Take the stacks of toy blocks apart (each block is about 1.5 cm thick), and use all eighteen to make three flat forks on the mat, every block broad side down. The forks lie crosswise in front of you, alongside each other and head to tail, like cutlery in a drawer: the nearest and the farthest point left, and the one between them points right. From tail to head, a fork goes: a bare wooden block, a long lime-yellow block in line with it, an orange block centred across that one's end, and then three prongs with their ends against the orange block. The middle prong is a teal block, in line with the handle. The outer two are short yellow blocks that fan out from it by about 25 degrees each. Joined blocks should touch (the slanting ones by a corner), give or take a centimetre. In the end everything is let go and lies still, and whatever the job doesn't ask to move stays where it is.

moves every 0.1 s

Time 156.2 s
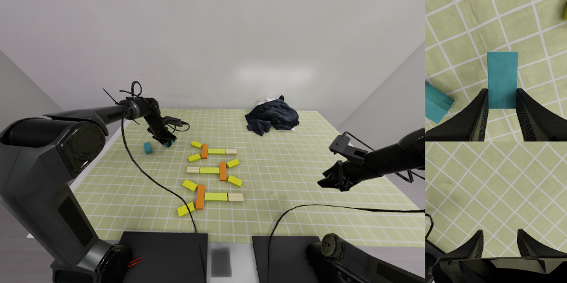C546 R602596299484597517576501565045 L448609350502600509591502458028

L528499500498524498490
L528499499499525498490
L528500499499525498490
L529500499499525497490
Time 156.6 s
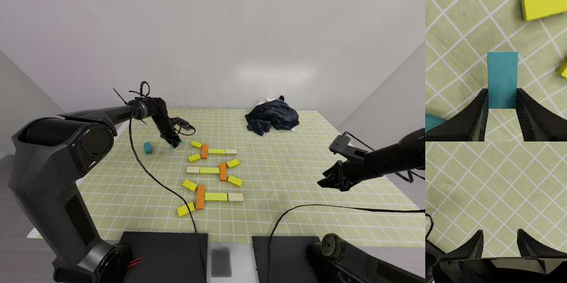C546 R602596299484597517576501565045 L456610351505600507575501434028

L529500499499525497490
L529501498499525497490
L528501498500525497490
L528502499500525497490
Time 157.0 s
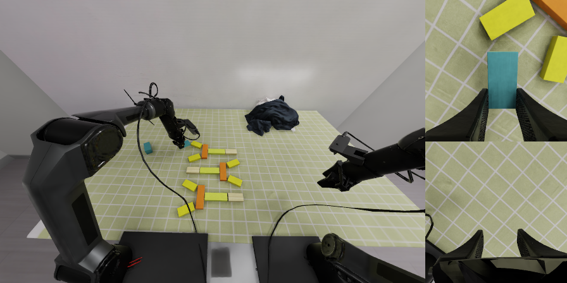C546 R602596299484597517576501565045 L465611351509599505554500416028

L527502499500525497490
L525502499500523497490
L518500498500517498490
L515500498500517497490
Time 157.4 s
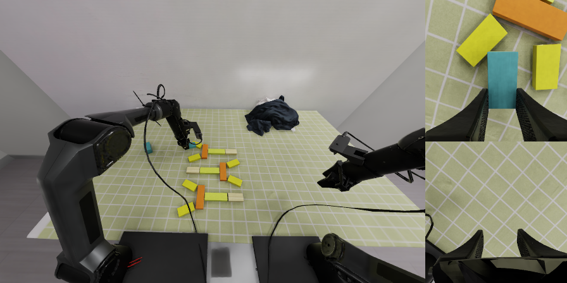C546 R602596299484597517576501565045 L471613351512599504532500405028

L514500498500518497490
L512499498500516497490
L512500498500516497490
L512500498500517497490
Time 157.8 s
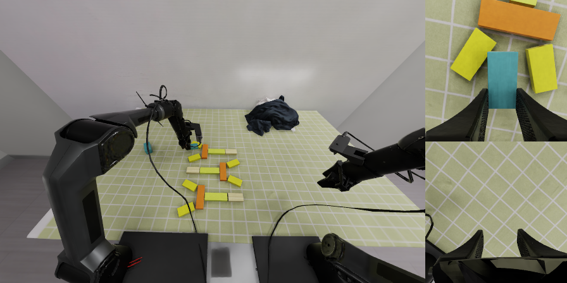C546 R602596299484597517576501565045 L473614351514599502515500401028

L510499498500514498490
L510499498500513498490
L510500498500512497490
L509499498499508497490
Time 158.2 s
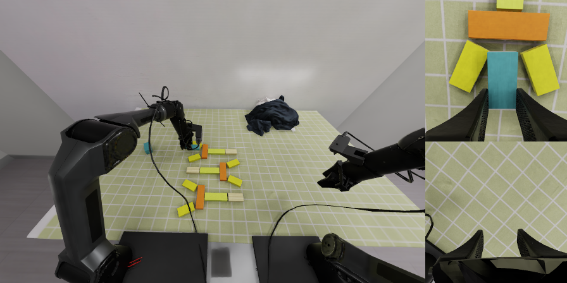C546 R602596299484597517576501565045 L475615351516599501501501400028

L507498498499505498490
L505497498
L504497498
L504497498
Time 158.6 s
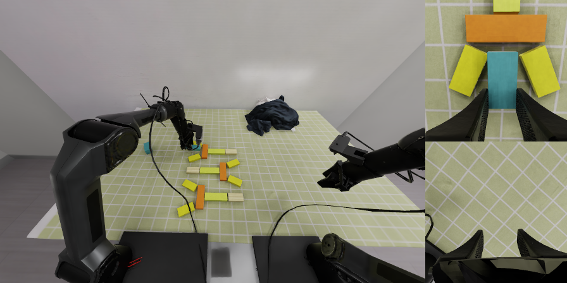C546 R602596299484597517576501565045 L476615351516599501498501400028

L503497498
L503498498
L502499498
hold
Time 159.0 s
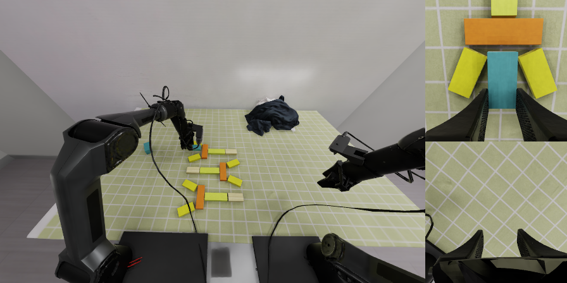C546 R602596299484597517576501565045 L477614351517599500498500400028

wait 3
L501502501
L503505501
L503508501
L502511501
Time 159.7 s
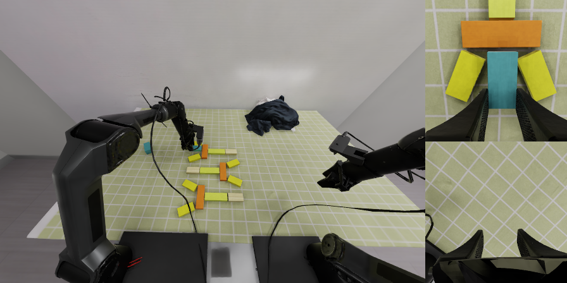C546 R602596299484597517576501565045 L477615350517599499497499400028

L501512502
L500512501
L500512501
L500512501
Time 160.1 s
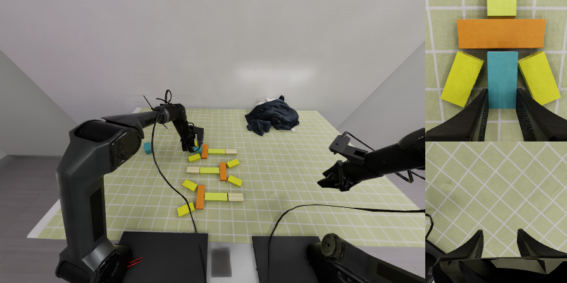C546 R602596299484597517576501565045 L478618350517599499497499400028

L500512501
L500509501
L500506501
L500504501
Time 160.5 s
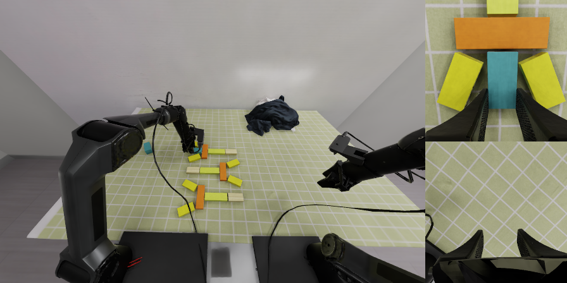C546 R602596299484597517576501565045 L478620350517599499497499400028

L500504501
L500504501
L499504501
L499503500
L499502500
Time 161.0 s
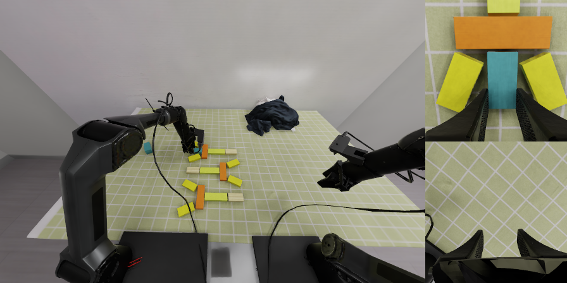C546 R602596299484597517576501565045 L478621350517599499498499400028

hold
hold
hold
L500500500500500500514
L500500500500500500511
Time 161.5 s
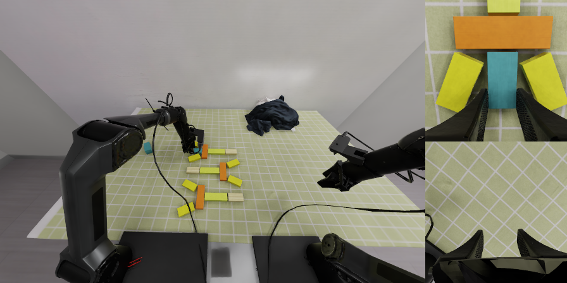C546 R602596299484597517576501565045 L478621350517599499498500400034

L500500500500500500508
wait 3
L500494500
L500488500
L498481500502500499500
L497473501504500498500
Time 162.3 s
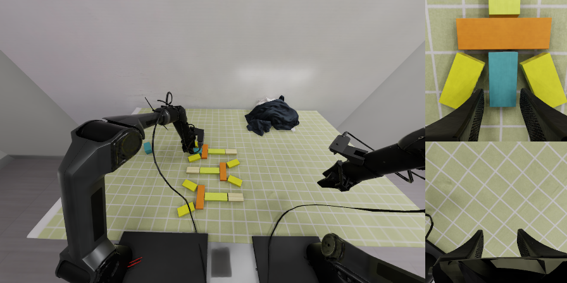C546 R602596299484597517576501565045 L478619351518598501497501400039

L489474502502495499500
L480479501500490500500
L472486501498482502500
L469488502497477502500
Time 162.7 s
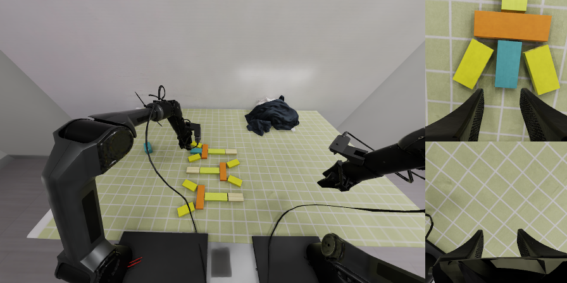C546 R602596299484597517576501565045 L474613352518598504509502400039

L468490502497475503500
L467492502497475503500
L466493501496475503500
L466493501495475504500
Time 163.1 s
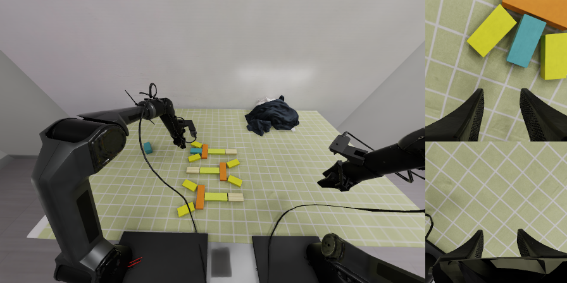C546 R602596299484597517576501565045 L465612353515599505535499407039

L466493501496475504500
L467492502497474504500
L467492504499474503500
L466492503500474503500
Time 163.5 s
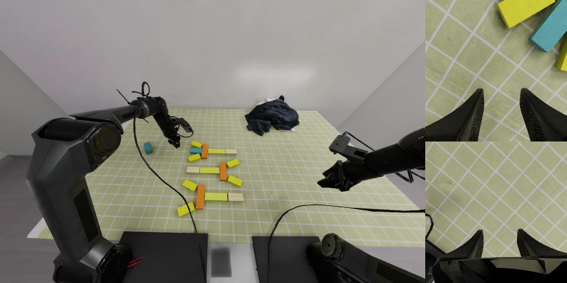C546 R602596299484597517576501565045 L456611353511599505560497420039

L466492503500475503500
L466494503500475503500
L466494503500474502500
L466494503501474502500
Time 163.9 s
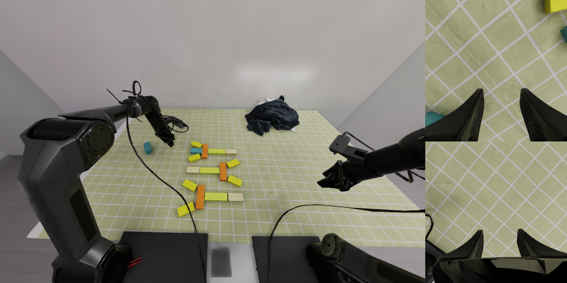C546 R602596299484597517576501565045 L448611354508600505580497439039

L466495504502474502500
L466495505502474503500
L466495505502474503500
L466495505503474502500
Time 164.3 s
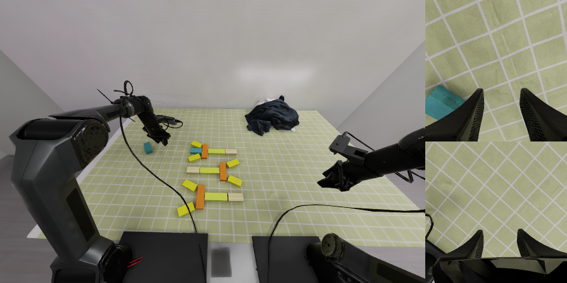C546 R602596299484597517576501565045 L439611355504600507593498464039

L466495505503475502500
L466495505503475502500
L466496504503474502500
L466497505503474502500
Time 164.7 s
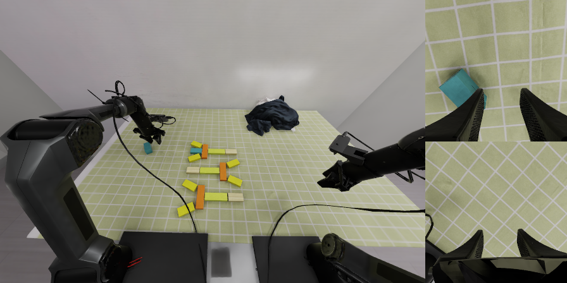C546 R602596299484597517576501565045 L430611356501600510600500491039

L468497505504474502500
L471498505504476502500
L477498504503483502500
L480499503503482501500
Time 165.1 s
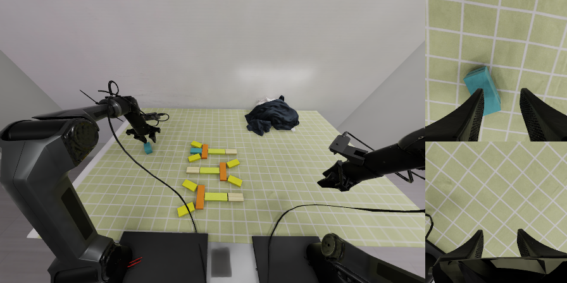C546 R602596299484597517576501565045 L424610357498599513599500515039

L481500502502482501500
L483500502502484501500
L484500501502484502500
L484500502503482502500
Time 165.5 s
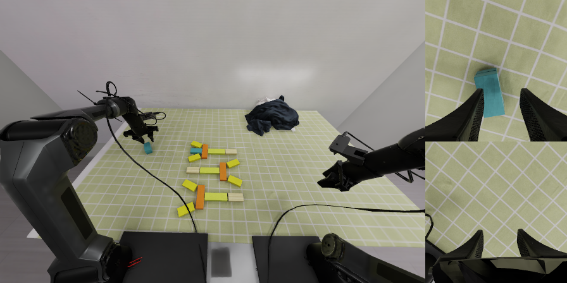C546 R602596299484597517576501565045 L421611358496599514595500532039

L486500501503485501500
L485499501502487501500
L485499501502488501500
L487498501502491502500
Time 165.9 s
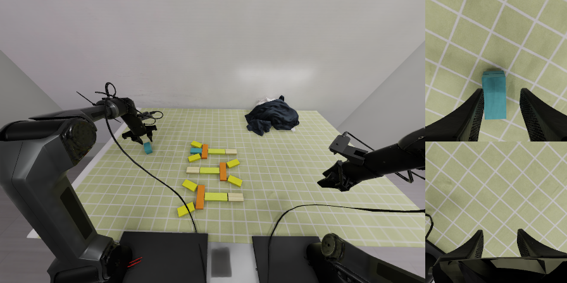C546 R602596299484597517576501565045 L419611358494599515589498545039

L489498502502494502500
L491499501501497502500
L492499500
L492498500
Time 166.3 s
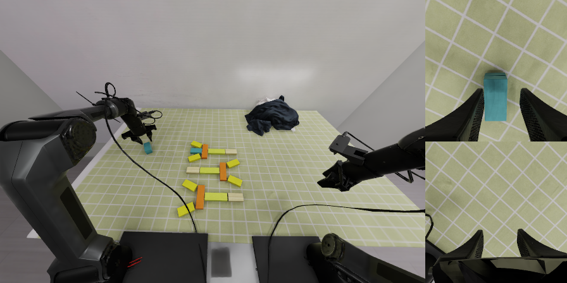C546 R602596299484597517576501565046 L418611358494599515588498547039

L492499500
L493499500
L496499501
L498499501
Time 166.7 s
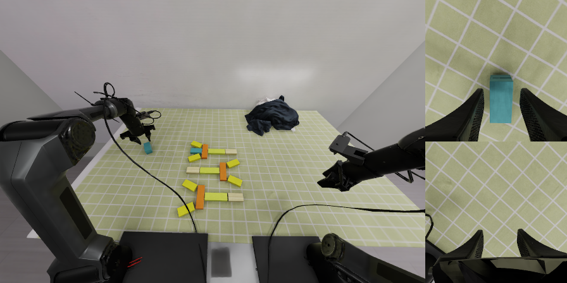C546 R602596299484597517576501565046 L417611358492599515588500548039

hold
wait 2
L501502501500502500509
L501504502500503501509
L501508502
